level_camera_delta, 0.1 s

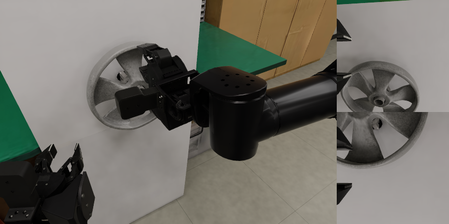R -58 254 519, -52 -1 86, -2 -100 -2, 48. L -233 400 355, -6 1 100, 100 0 6, 49. Camera 559, 0 63 78, 100 0 0

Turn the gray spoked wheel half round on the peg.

R502499495499500499499 L500500500500500500501
